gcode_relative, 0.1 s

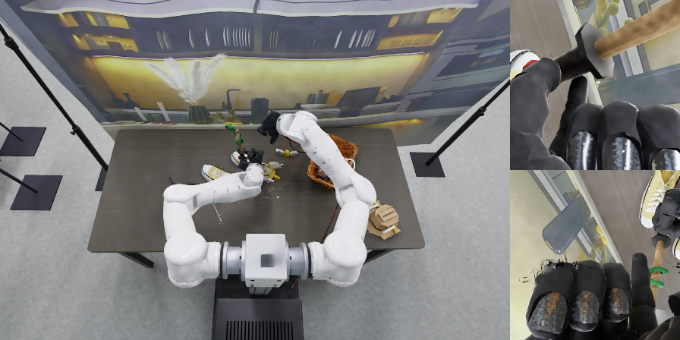R 523 -40 367, -17 7 -98, -84 -53 10, 37, tips -4 -133 205, 0 -176 198, 2 -128 109, 15 -127 98, 24 -125 89. L 562 75 158, 44 72 -54, 85 -52 0, 14, tips -8 147 188, -2 162 181, -18 123 105, -6 123 92, 0 126 80. Camera -151 42 1347, 47 -2 -88, 0 -100 2

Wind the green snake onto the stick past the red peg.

T1 G91 G1 X-1.4 Y-1.5 Z-3.6 A0.7 B0.5 C-0.5 S31.7
T1 M100 (thumb) 1.8 -1.5 -0.6
T1 M100 (index) 1.2 1.8 -0.8
T2 G91 G1 X-6.1 Y-2.4 Z2.0 A-0.5 B0.1 C-0.6 S0.0
